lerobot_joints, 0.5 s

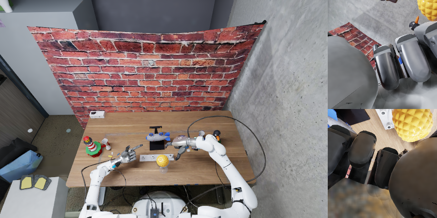R joints -34 -59 -15 -116 -1 20 59, 442 -105 280, -13 17 -98, -79 -61 0, 92, tips -81 -111 227, -77 -227 226, -30 -140 134, -6 -137 140, 10 -146 127. L joints 51 31 3 -80 -61 39 -56, 494 161 257, -13 -63 77, 36 -75 -55, 92, tips -74 119 217, -76 230 216, -28 154 120, -7 157 116, 12 162 110. Camera -71 -41 1339, 65 0 -76, -2 -100 -1
{"right_j1.pos": -33.8, "right_j2.pos": -58.7, "right_j3.pos": -15.3, "right_j4.pos": -116.3, "right_j5.pos": -0.6, "right_j6.pos": 20.3, "right_j7.pos": 59.0, "right_grip.pos": 97, "right_thumb_x.pos": -81.3, "right_thumb_y.pos": -111.2, "right_thumb_z.pos": 227.4, "right_index_x.pos": -76.8, "right_index_y.pos": -227.1, "right_index_z.pos": 225.5, "right_middle_x.pos": -29.6, "right_middle_y.pos": -139.6, "right_middle_z.pos": 133.9, "right_ring_x.pos": -6.0, "right_ring_y.pos": -137.1, "right_ring_z.pos": 139.5, "right_little_x.pos": 9.7, "right_little_y.pos": -146.1, "right_little_z.pos": 127.0, "left_j1.pos": 51.2, "left_j2.pos": 31.3, "left_j3.pos": 3.1, "left_j4.pos": -80.4, "left_j5.pos": -60.6, "left_j6.pos": 39.4, "left_j7.pos": -55.7, "left_grip.pos": 97, "left_thumb_x.pos": -73.7, "left_thumb_y.pos": 119.1, "left_thumb_z.pos": 217.5, "left_index_x.pos": -76.0, "left_index_y.pos": 229.7, "left_index_z.pos": 215.9, "left_middle_x.pos": -28.2, "left_middle_y.pos": 153.5, "left_middle_z.pos": 119.6, "left_ring_x.pos": -7.5, "left_ring_y.pos": 157.0, "left_ring_z.pos": 116.3, "left_little_x.pos": 11.9, "left_little_y.pos": 161.6, "left_little_z.pos": 110.1}

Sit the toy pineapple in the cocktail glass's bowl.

{"done": true}
